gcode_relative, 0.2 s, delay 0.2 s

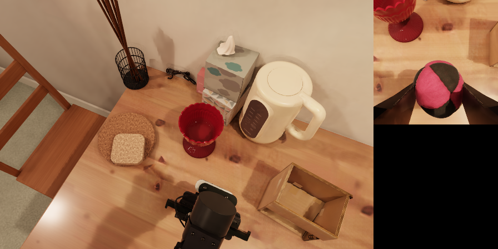R 422 -17 199, 59 0 -80, -1 -100 -1, 46. Camera 313 -6 784, 42 17 -89, 37 -93 -1

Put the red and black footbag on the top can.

G91 G1 X0.1 Y0.0 Z0.6 A0.0 B0.0 C0.0 S1.1
